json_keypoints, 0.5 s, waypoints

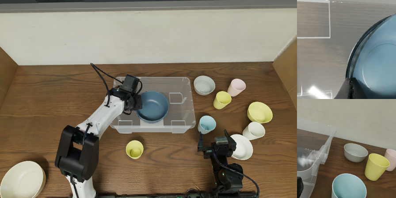R 245 -255 182, 100 -1 -8, 1 -97 23, 93. L 427 69 99, 36 -18 -92, -3 -98 18, 2. Camera 21 20 883, 49 -2 -87, -3 -100 1
{"right": {"points": [125.6, -253.7, 191.2, 244.7, -199.6, 168.9, 245.8, -309.8, 194.6]}, "left": {"points": [383.2, 90.8, 209.0, 426.2, 58.4, 101.2, 426.9, 80.2, 97.2]}}

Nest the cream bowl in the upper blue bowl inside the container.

{"right": {"points": [125.6, -253.7, 191.1, 244.7, -199.5, 168.9, 245.8, -309.8, 194.6]}, "left": {"points": [383.7, 91.6, 230.5, 430.2, 49.0, 126.7, 431.7, 86.2, 119.1]}}
